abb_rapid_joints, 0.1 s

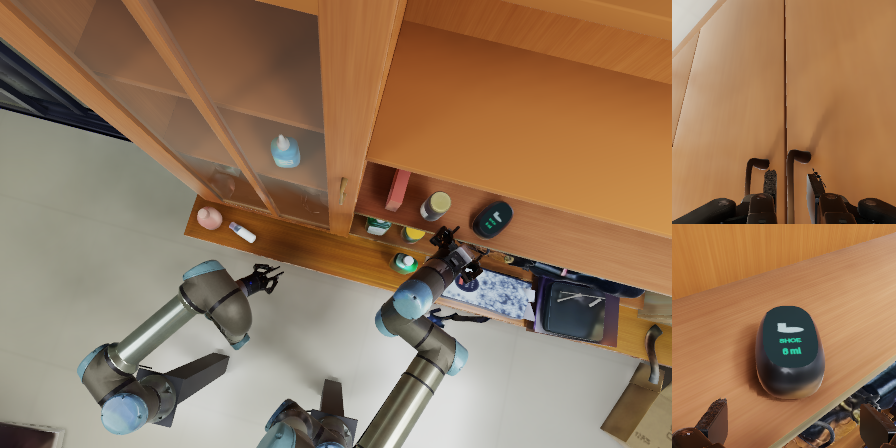R joints 64 -83 95 -155 -100 189, 672 -533 828, 62 -50 -60, -63 -78 0, 87. L joints 52 -6 114 -256 -98 5, 518 28 191, 58 -62 -53, 73 69 0, 23. Camera 444 -223 1919, 18 4 -98, 22 -98 0
T_ROB_R: MoveAbsJ [64.4,-82.9,95.2,-155.1,-100.3,188.6], vmax, fine, tool0;
T_ROB_R: g_MoveTo 86.9;
T_ROB_L: MoveAbsJ [52.4,-6.2,113.6,-255.7,-98.2,5.2], vmax, fine, tool0;
T_ROB_L: g_MoveTo 22.8;

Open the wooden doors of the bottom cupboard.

T_ROB_R: g_MoveTo 87.2;
T_ROB_L: MoveAbsJ [52.1,-6.5,112.8,-254.6,-98.0,5.1], vmax, fine, tool0;
T_ROB_L: g_MoveTo 22.5;
